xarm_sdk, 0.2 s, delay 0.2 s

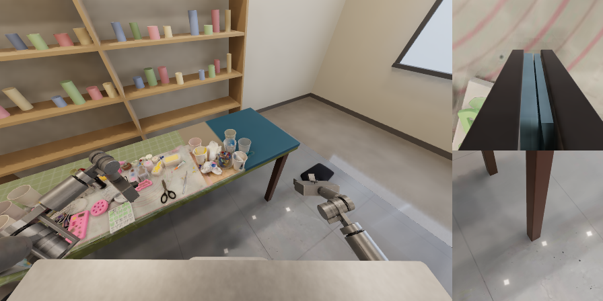R 537 -394 51, 75 1 -66, 1 -100 -1, 82. L 445 460 52, 0 1 -100, -58 -81 -1, 0. Base. Camera 73 -1 726, 72 1 -69, 1 -100 -1
right.set_servo_cartesian([537.3, -393.6, 50.6, -179.0, -48.9, -0.3])
right.set_gripper_position(850)
left.set_servo_cartesian([445.2, 460.4, 52.2, -179.6, 0.2, -35.6])
left.set_gripper_position(0)
base.move(0.0, 0.0, 0.0)

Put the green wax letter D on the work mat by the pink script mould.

right.set_servo_cartesian([537.2, -393.7, 50.5, -179.0, -48.9, -0.3])
left.set_servo_cartesian([444.1, 467.2, 50.8, -179.5, 0.1, -47.5])
left.set_gripper_position(259)
